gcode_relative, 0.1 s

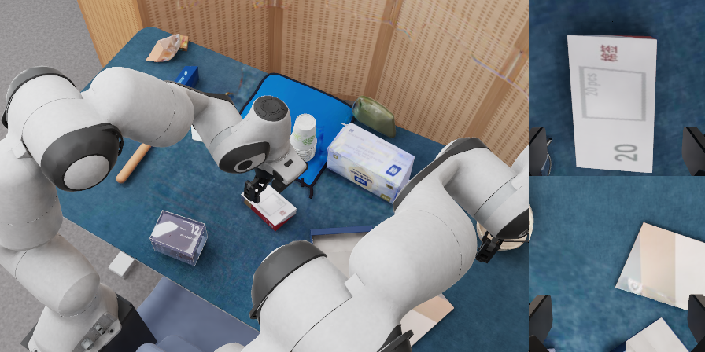R 505 -463 288, 0 -2 -100, -100 3 0, 85. L 464 28 108, -1 0 -100, -97 25 1, 84. Camera -118 -309 1319, 43 26 -86, 52 -86 0

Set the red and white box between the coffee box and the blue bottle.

T2 G91 G1 X0.0 Y0.2 Z-6.0 A0.0 B0.0 C0.0 S84.8
